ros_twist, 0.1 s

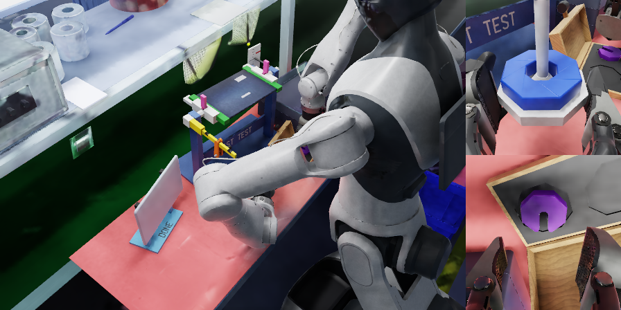R 309 -160 69, 0 1 -100, 10 99 1, 61. L 303 85 116, 60 -79 7, -80 -61 0, 68. Camera -311 890 1140, 49 -52 -69, -73 -69 0

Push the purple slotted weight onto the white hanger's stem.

right_twist: {linear: {x: 0.000, y: 0.004, z: -0.045}, angular: {x: 0.00, y: 0.00, z: 0.00}}
right_gripper: {position: 0.061}
left_twist: {linear: {x: 0.000, y: 0.000, z: 0.000}, angular: {x: 0.00, y: 0.00, z: 0.00}}
left_gripper: {position: 0.052}
